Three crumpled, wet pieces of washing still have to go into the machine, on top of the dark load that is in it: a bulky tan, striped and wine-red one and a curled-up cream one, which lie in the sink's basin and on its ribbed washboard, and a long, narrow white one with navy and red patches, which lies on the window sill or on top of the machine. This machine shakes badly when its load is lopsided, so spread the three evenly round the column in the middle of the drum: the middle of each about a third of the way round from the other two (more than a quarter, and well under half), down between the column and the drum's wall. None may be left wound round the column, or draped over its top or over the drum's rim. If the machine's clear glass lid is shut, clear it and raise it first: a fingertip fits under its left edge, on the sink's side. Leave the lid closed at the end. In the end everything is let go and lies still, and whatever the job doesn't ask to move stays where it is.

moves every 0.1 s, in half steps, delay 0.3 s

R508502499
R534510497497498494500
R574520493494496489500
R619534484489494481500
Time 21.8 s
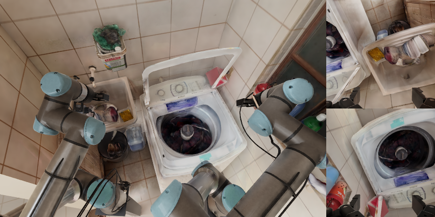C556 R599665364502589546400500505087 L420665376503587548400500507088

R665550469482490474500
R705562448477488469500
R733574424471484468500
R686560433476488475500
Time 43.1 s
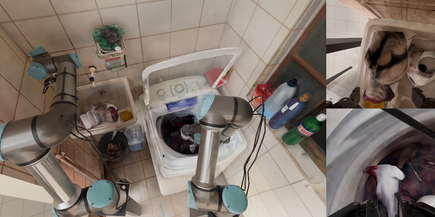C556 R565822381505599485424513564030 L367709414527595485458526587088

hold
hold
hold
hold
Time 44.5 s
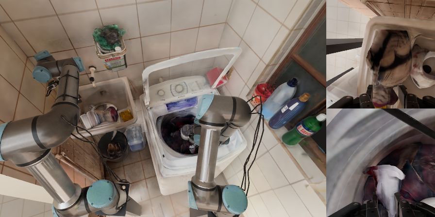C556 R565826381505599485424513564030 L370715412527595482459528587046

R502516502 L518530485
R502518502 L518534485496500501500
R502520502 L520536483
R502522502 L522538483
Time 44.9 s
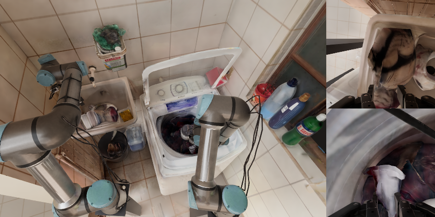C556 R565828381505599485424513564030 L372719410526595482458528586044

R502522502 L522540483496502501500
R502522502 L522540483
R502522502 L522540483
R502524502 L520540483
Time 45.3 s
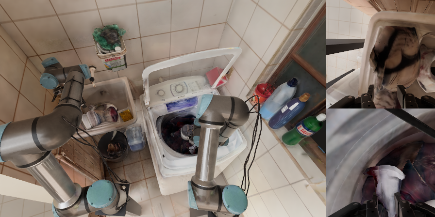C556 R565831380505599485424513564030 L375724408526594480458530586044

R502526502 L520542485
R502528500 L518542485498500502500
R502528500 L516540487
R502528500 L516538487
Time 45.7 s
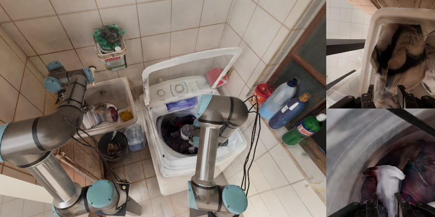C556 R565833380505599485424513564030 L377729406526594479459530586044

R502526502 L514536488
R502520502 L511526490
R502520502502500502490 L509524493
R502518502 L507522493
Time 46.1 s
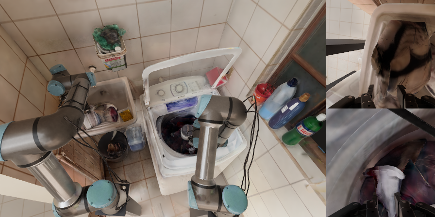C556 R565837380505599485424513564030 L379734404525594478459531586044

R500518502 L507522495
R500518502 L507522495
R500518502 L507522495
R502516502 L505520495
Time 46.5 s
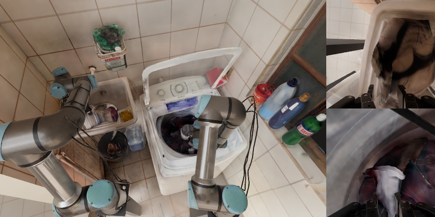C556 R565839380504599486424513564030 L380737403525594478459531586044

R502514502 L505518495
R502514502 L506518497
R502512502 L506516497
R502512502 L504516497
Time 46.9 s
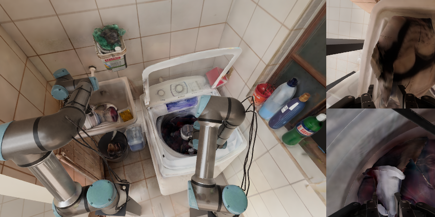C556 R565841380504599486424512564030 L381739403525594479459530586044

R502510502 L504514497
R502508502 L504514497
R500508502 L504512497
R500508502 L504512497
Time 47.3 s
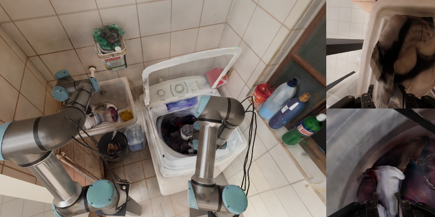C556 R566842380504599486424512564030 L381740402525594479459530586044

R500508502 L503512495
R500506502 L503512495
R500506502 L503514495
R502506502 L503514495
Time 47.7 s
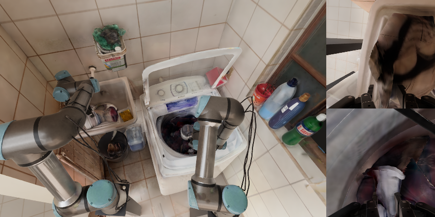C556 R566843380504599486424512564030 L382741402525595479459530586044

R502506502 L503514495
R502506502 L503514495
R500506502 L503512495
R500506502 L503512495
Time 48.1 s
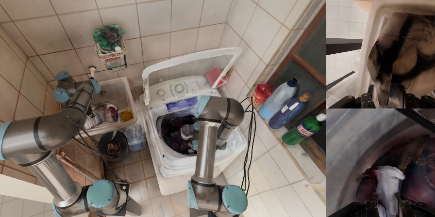C556 R566844380504599486424512564030 L382742402525595479459530586044

R500506502 L503512495
R500504502 L501510496
L502508498
L502508498
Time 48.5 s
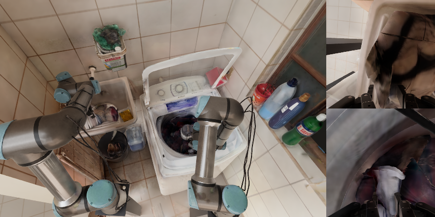C556 R566845380504599486424512564030 L382743402525595479459530586044

L500506498
L500506498
L500506498
L500504498
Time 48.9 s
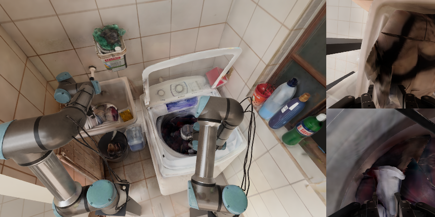C556 R566845380504599486424512564030 L382744402525595479459530586044

L500504498
L500504498
L500504498
L500504498
L500504498
L500504498
R500504500 L500504498500500500460
R500508500 L500504498500500500460
R500510502 L500504498500500500460
R500512502 L502504498
R500512502 L501504496498500500463
R498512502 L500502498498500500477
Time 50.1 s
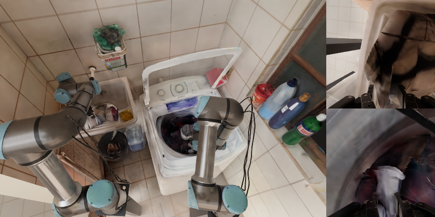C556 R566846380504599486424512564030 L382744402525595479459530586037

R498512502 L499502496498500500488
R498510502 L500502498498500500489
R498510502 L500502498500500500489
R498508502
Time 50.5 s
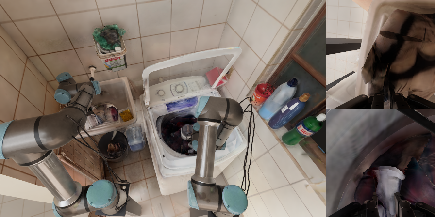C556 R566847380504599486424512564030 L382744402525595479459530586011

R498508502
R500508502
R500508502
R500508502
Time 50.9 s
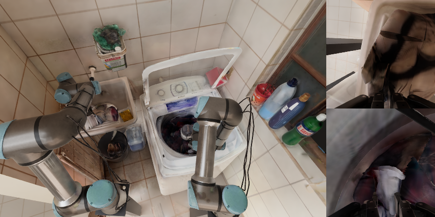C556 R565848381504599486424512564030 L382744401525594479459530586011

R498508502
R499510504
R498508502
R498506502
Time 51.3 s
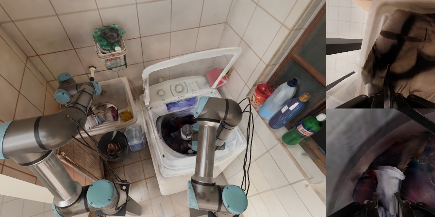C556 R565849381504599486424512564030 L382744401525594479459530586011

R500504502
hold
hold
hold
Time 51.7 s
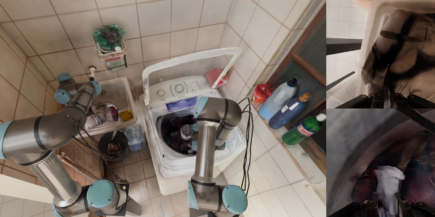C556 R565850381504599486424512564030 L382744401525594479459530586011

hold
R500500500500500500532 L500488500
R500498500500500500532 L500476498504500501490
R500498500500500500532 L500464498
R500496500500500500532 L500454498508502501490
R500496500500500500529 L500448498509502503490
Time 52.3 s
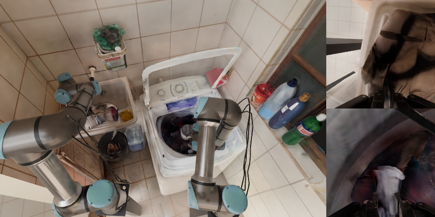C556 R565850381504599486424512564030 L382744401525594478459530586011

R500494500500500500514 L502446498510502502490
R500494500 L501446496510502502490
R500492500 L501446496510502502490
R500494500 L502458498508502501490
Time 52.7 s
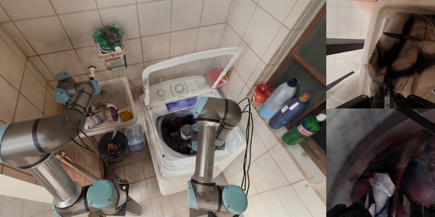C556 R565850381504599486424512564062 L382739401524595481459528587010

R500484500 L502456498508502501490
R500472500 L502456498508502501490
R500462500 L502452498508502501490
R500454500 L502450498508502501490
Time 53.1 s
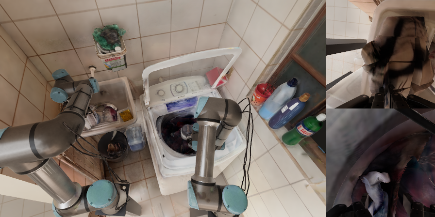C556 R565849381504599486424512564062 L382734400523596484459524588010

R500450500 L502448498510502502490
R500450500 L502446498510502502490
R500448500 L502444498510502502490
R500448500 L502444498510502502490
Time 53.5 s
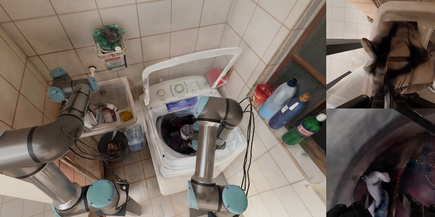C556 R565845381504599486424512564062 L382729400523596486460522589010

R500458500 L502456498508502501490
R500458500 L502454498508502501490
R500458500 L502454500508502501490
R500454500 L502450498509502503490
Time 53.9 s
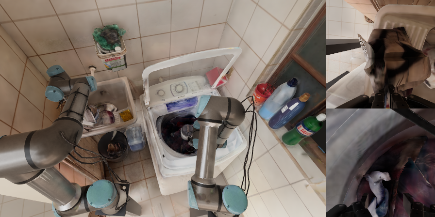C556 R565839381504599486424512564062 L382723399521597490460518590010

R500452500 L502446498510502502490
R500450500 L502446498510502502490
R500448500 L502444498510502502490
R500448500 L502444498510502502490
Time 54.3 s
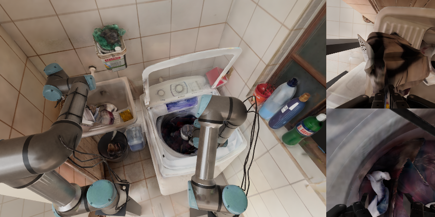C556 R565834381504599486424512564062 L383718399521597492460516591010

R500448500 L502444498510502502490
R500458500 L502454500508502501490
R500458500 L502454500508502501490
R500458500 L502454500508502501490
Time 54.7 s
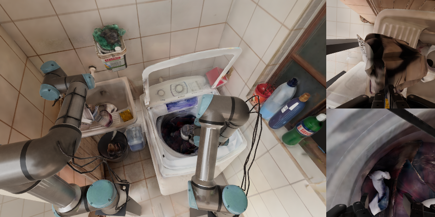C556 R565828381504599486424512564062 L383713398520598496461512591010

R500454500 L502450498510502500490
R500452500 L502446498510502502490
R500450500 L502444498510502502490
R500450500 L502444498510502502490
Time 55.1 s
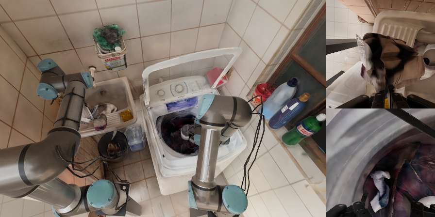C556 R565824381504599486424512564062 L383708398519598498461509592010

R500448500 L502444498510502502490
R500448498 L502444498510502502490
R500458498 L502454498508502501490
R500458498 L502454498508502501490
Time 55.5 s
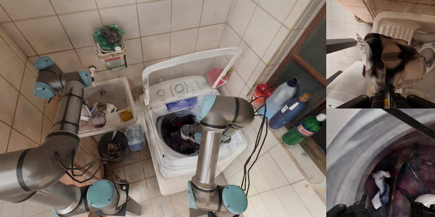C556 R565818381504599486424512564062 L383702397518598501462506592010

R500458500 L502454498508502501490
R500454500 L502450498508502501490
R500452500 L502446498510502502490
R500450500 L502444498510502502490
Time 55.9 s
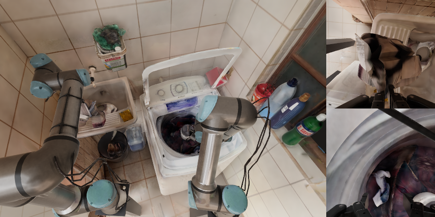C556 R565813381504599486424512564062 L383697397518598504463503593010

R500450500 L502444498510502502490
R500448498 L501444496510502502490
R500448498 L503444495510502502490
R500458498 L502454498508502501490
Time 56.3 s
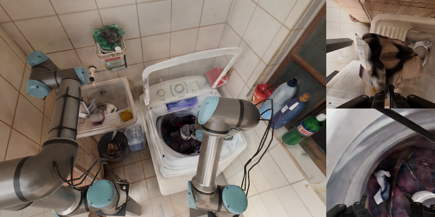C556 R565807381504599486424512564062 L383691396517598507463500593010

R500470498 L502466498506500501490
R500482500 L502476500
R500490500 L502484500
R500496500 L502488502
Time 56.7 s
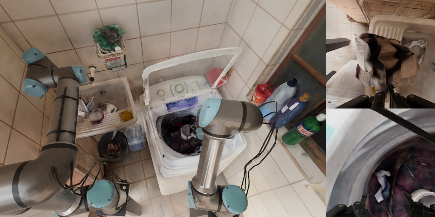C556 R565802381504599486424512564062 L383686396516598510464496593010

L502490502
L502492502
L500496502
L500498500
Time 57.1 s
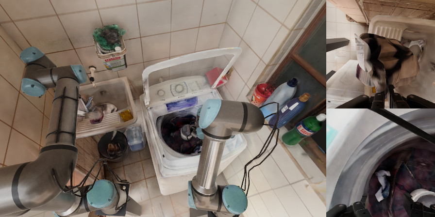C556 R565800381504599486424512564062 L383685396516598511463496593010

hold
hold
hold
hold
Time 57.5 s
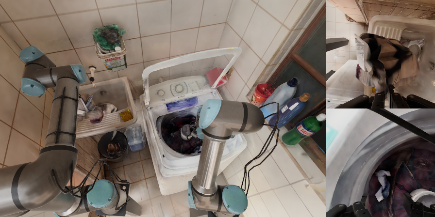C556 R565800381504599486424512564062 L383684396516598511463495593010

hold
R504496501
R511484506500498502500
R525464516503494504500
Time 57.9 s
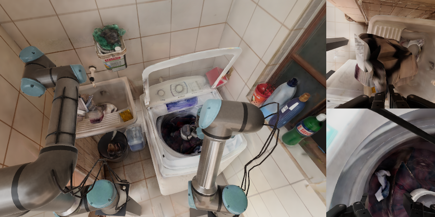C556 R565800381504599486424512564062 L383684396516598512463495593010

R541438530505490507500
R559408543508486511500
R577380551510482515500
R595352552513478518500
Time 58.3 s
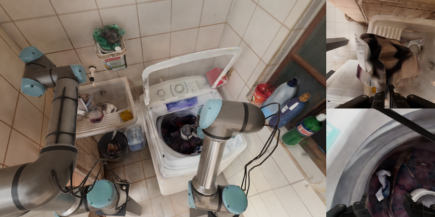C556 R567798382503599486423511563062 L383684396516598512463495593010

R611326550517476520500
R624300542519472519500
R634278530523470519500
R606324518520476513500
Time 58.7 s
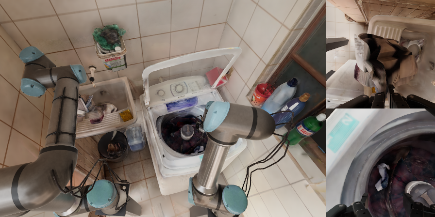C556 R577784388498600490418504557062 L383684396516598512463495593010

R610310503522474511500
R611296487526472510500
R616268468531468507500
R592310470525474506500
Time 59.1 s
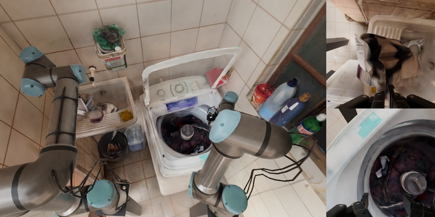C556 R591761391491600498412493547062 L383684396516598512463495593010

R590296452529472504500
R581288435531470501500
R576268415534466497500
R556316429528474496500
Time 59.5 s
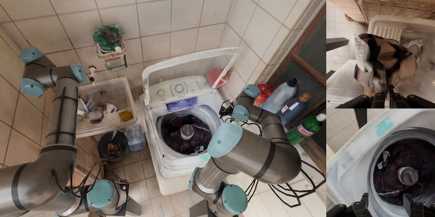C556 R604736388487599508408485535062 L383684396516598511463495593010

R542312417529472493500
R528312409531472489500
R514304397532470487500
R499304389534468483500
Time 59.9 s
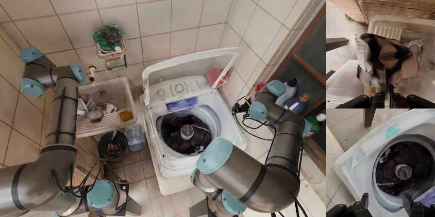C556 R612712380486597518404482522062 L383684396516598511463495593010

R483314389533470479500
R468332396531470477500
R459354405529474477500
R453376418523476478500
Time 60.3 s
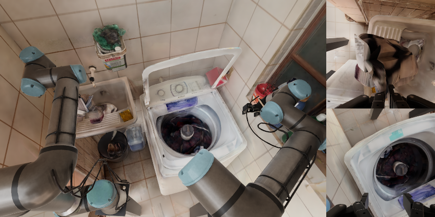C556 R614689367488595530401485507062 L383684396516598511463495593010

R453400432519480481500
R458424448516484483500
R466446463510490486500
R476466477507494491500
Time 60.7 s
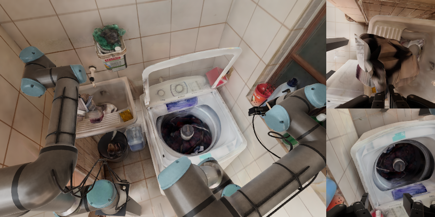C556 R610672356493592539400494495062 L383684396516598511463495593010

R486478486505496495500
R491488493
R495492497
R498494498
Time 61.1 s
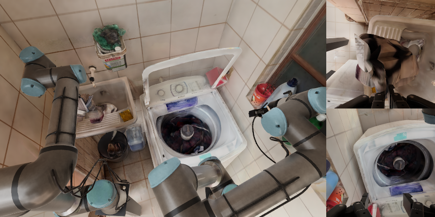C556 R606666352495590543400499491062 L383684396516598511463495593010

R498496498
hold
hold
hold
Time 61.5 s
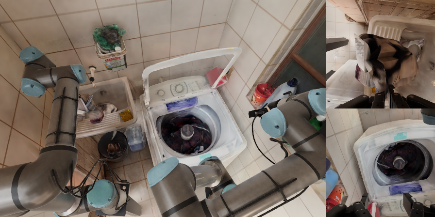C556 R606666352495590543400499490062 L383684396516598511463495593010

hold
hold
hold
hold
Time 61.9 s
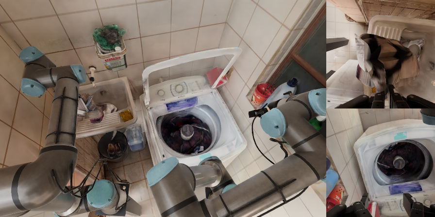C556 R605665352495590544400500490062 L383684396516598511463495593010

hold
hold
hold
hold
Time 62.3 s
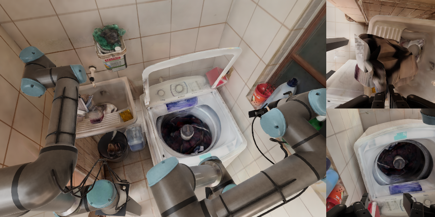C556 R605665352495590544400500490062 L383684396516598511463495593010

hold
hold
hold
hold
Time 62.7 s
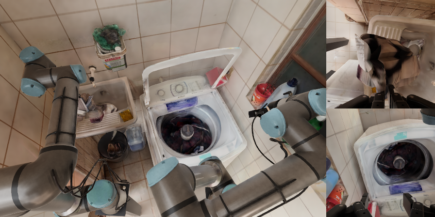C556 R605665352495590544400500490062 L383684396516598511463495593010

hold
hold
hold
hold
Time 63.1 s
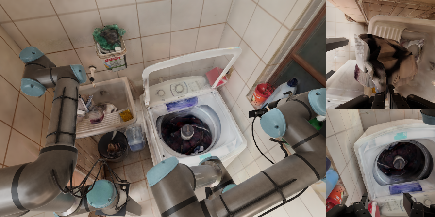C556 R605665352495590544400500490062 L383684396516598511463495593010

hold
hold
hold
hold
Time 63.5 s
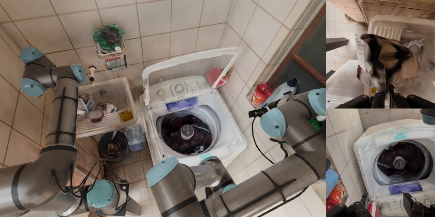C556 R605665352495590544400500490062 L383684396516598511463495593010

hold
hold
hold
hold
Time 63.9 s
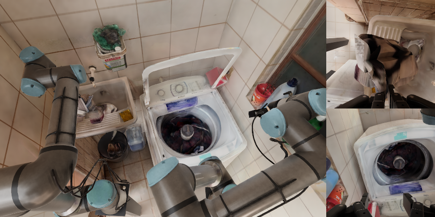C556 R605665352495590544400500490062 L383684396516598511463495593010

hold
hold
hold
hold
